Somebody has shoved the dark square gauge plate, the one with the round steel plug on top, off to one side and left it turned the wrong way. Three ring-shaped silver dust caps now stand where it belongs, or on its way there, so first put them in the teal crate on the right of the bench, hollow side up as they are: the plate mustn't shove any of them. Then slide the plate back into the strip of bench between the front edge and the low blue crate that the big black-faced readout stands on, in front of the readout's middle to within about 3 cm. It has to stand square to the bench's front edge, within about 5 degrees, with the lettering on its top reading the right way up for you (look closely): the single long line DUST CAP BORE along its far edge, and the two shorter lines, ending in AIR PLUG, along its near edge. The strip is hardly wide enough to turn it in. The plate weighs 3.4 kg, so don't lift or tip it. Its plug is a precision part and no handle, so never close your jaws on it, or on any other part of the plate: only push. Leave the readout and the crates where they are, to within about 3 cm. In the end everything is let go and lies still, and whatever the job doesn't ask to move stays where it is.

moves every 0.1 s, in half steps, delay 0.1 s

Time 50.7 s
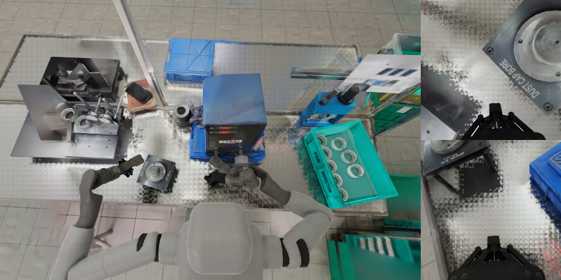C569 R484771304422561514539531587000e608738258 L400760319514589543546533418000e380704211

R403508489503494506500 L500514502496510504500
R427506493 L500512500496508504500
R445502495502498502500 L500510502496508504500
R474502499 L500506500
R492500499
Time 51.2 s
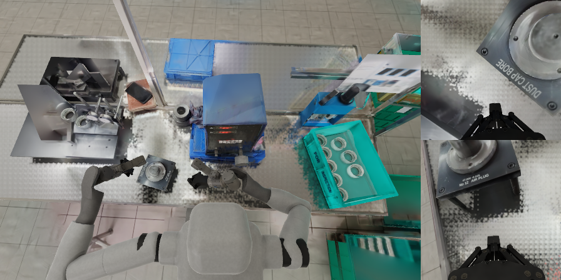C569 R467773302420558512535530588000e594746264 L400762319514591540539532414000e379702214

hold
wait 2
R486500501 L501514506500512500500
R470502499502500502500 L503526512500522500500
R447504491500498504500 L508544517498536500500
R433506488 L514554521496548502500
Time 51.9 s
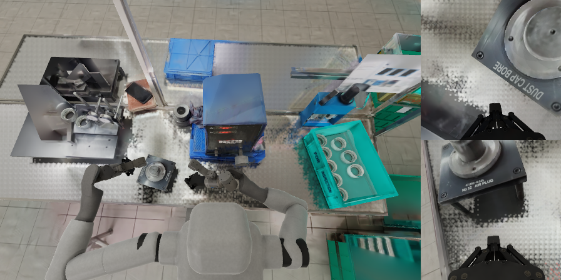C569 R462773302419557513535530589000e590747265 L401767321520591537525532409000e379701218

R432506484500498504500 L518550520496546504500
R442504483 L524538520496540504500
R458504480500498502500 L526522520497530506500
R464500477 L526508520499524508500
R474502478500498502500 L524502518499522508500
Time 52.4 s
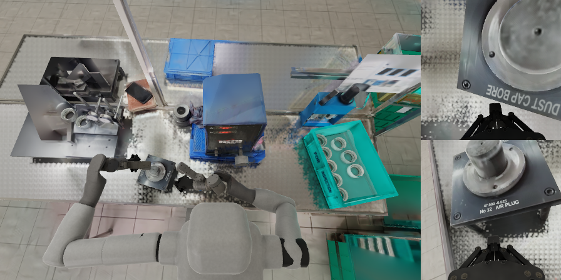C569 R449774298418556512534530589000e580751267 L407775327526593527491530405000e377697230

R478502480 L522500516499520508500
R487502485 L513500513499516510500
R489500489 L509500509497514510500
R491500491500500502500 L509500507497514508500
R491500489 L509498507497514506500
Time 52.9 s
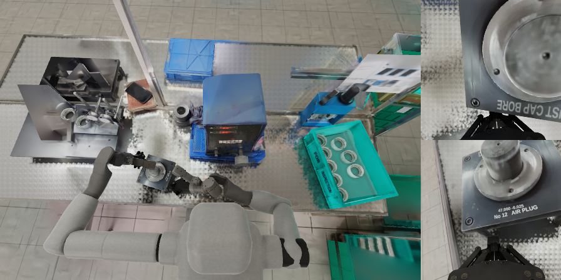C569 R445774295417555512533530590000e576752266 L411775329522595521475527407000e377694239

R486500483500498502500 L513500509493518507500
R482498478 L517500512490522505500
R477500472500498504500 L525500514490526501500
R471498467 L533502511489530495500e516466559
R464498463500496504500 L541502508491530491500e517466555
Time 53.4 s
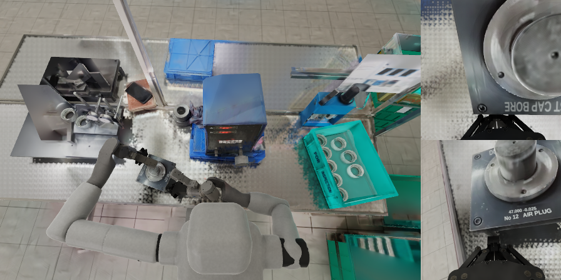C569 R441775290416553512532530590000e573753265 L415775332523597510456519412000e379691249

R458496464 L541500506493530489500
R453494468503498506500 L549498505492528485500
R447494469503498506500 L557500503492526483500
R455496476500498504500 L550500499495518488500
R462496484500498504500 L540500496497510494500
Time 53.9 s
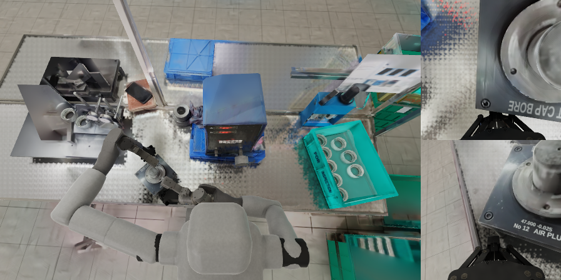C569 R430774282414551510528529591000e568755263 L425775334533594498439520423000e383686259

R496498484 L509498507502504500500
R526498479502498502500 L484498518506500503500e502488502
R562502496 L448492507515494511500e484496463
R580502516 L427482489520488516500
R595500549 L416478464521484512500
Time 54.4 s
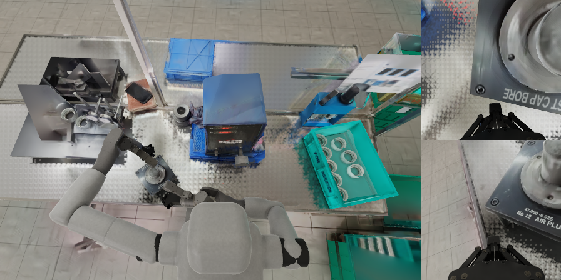C569 R439775281414550509526529592000e574754262 L416774334526596507440522423000e382688253

R601498569504500500500 L413478448521482510500
R601498587 L411492432516480502500
R593498591504502498500e570466501 L419502427514480495500
R558498605e527478511 L443512407507480491500
R527502614504504498500 L468514393505480489500
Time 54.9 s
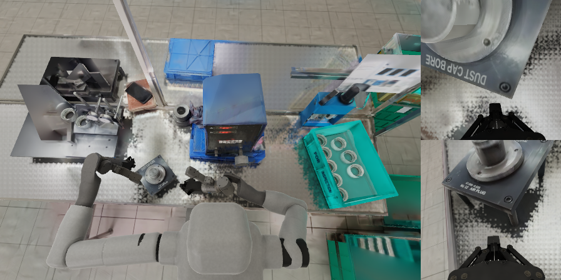C569 R461775300414550510526527593000e590747266 L395774316520595522452529417000e379703222

R484498604504504500500 L512510400503482488500
R454492589 L544508411499484488500e537508404
R447492551502500502500 L555500444499488490500e520478440
R455496529504498502500 L547500463497490492500
R473500507 L529500485498496496500
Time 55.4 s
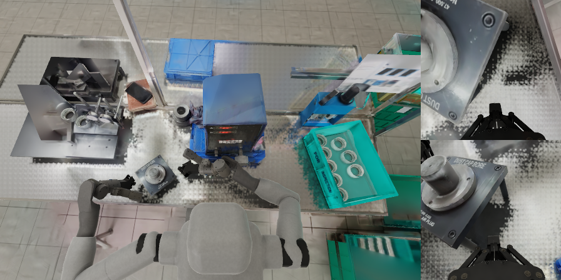C569 R453774318414550512527525593000e583744273 L402776297526593525466533412000e385710201

R490498503 L512498497
hold
Re495506494
Re495506494
hold
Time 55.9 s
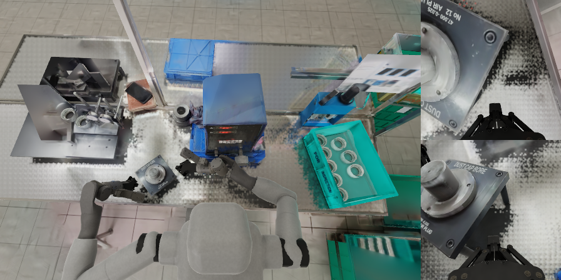C569 R451774319414549512527524593000e580745274 L403775297526593524466532412000e386709200

hold
hold
hold
R498500498 L505500506504496496500
R494500499 L509498513507494493500
R496500482 L504500526503494494500e489480513
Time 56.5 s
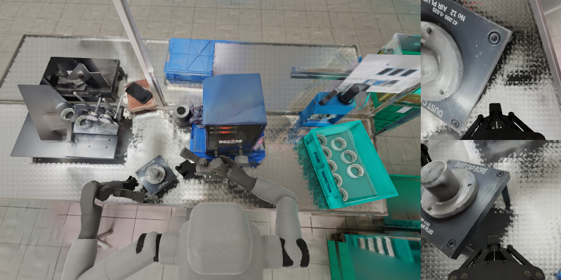C569 R451774318414549512527525593000e581745273 L404775298528592527469535412000e385709201

R501500466500498502500 L497500534500496496500e479472532
R506500453498496502500 L491502535496496498500
R508502455498494502500 L493500535496494496500
R505500445498494502500 L500498540497496494500
R497500428498492502500 L502496546497496494500
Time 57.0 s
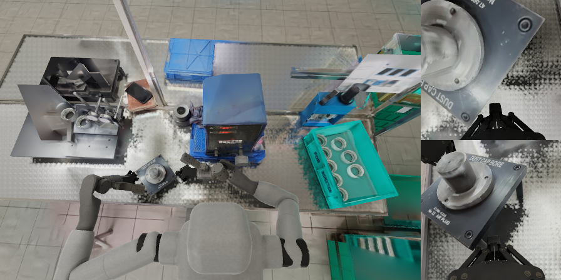C569 R453774311413548510525525594000e583747270 L403776306530592525474533409000e381705209

R488498415496488502500 L509496547495496494500
R482498413496488502500 L515496547495496492500
R476498422496490502500e487524473 L526496544497496490500
R471498426496490502500e481524472 L532496541497496490500
R475492444496492504500 L525498528499498492500
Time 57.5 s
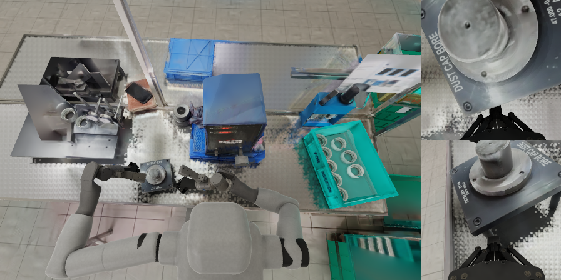C569 R449775293413548503518527595000e584750265 L406775317534591523481530407000e378701220

R482490462498494504500 L514498517499498494500
R509492487 L488500501500496496500
R528494499 L471500493500496496500
R559496512500498500500 L465502487500494496514
R578492515 L471504491502494496507
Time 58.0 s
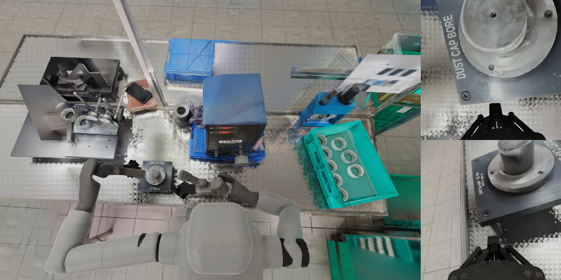C569 R453774289412547499514529595000e589749262 L403775317537590523485530406002e378701222

R602486516502498500500 L481506490502494496510
R616484515 L487506487500494496500
R624484516500500498500e592454455 L493508487500496496513
R622484514e585452448 L495508486500496496510
R622486512500500498500 L495508486500496496515
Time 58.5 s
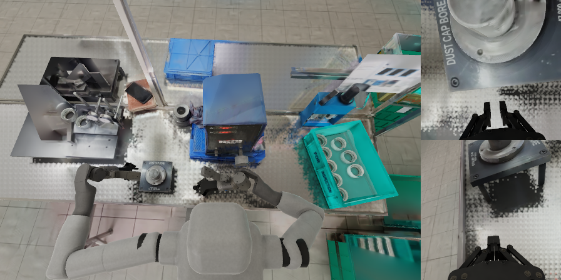C569 R481770292412547497512529595000e610738255 L400777314538589525490531405020e378702218

R624488512 L497506488500496496510
R624486512502500496500 L499504488500496496515
R623486508 L501504486500496496510
R623484508500502496500e551424441 L501504486500498496514
R625486508e543424442 L501502486498498496510
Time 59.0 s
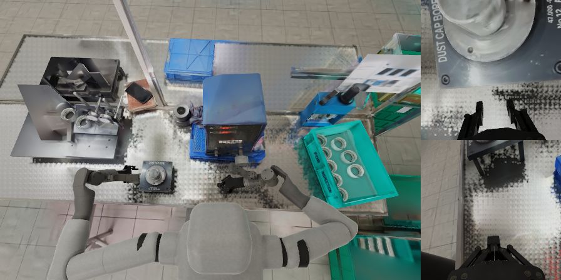C569 R512766294413548496512529595000e626719243 L400778311541588526494531405041e379703215

R624486510500504496500 L501500486498498496515
R626488510501504494500 L501500486498496498510
R625488508501502494500 L503498486496498496515
R625488508499502494500 L505496485496498496511
R613488507499504494500 L505492485494498497512
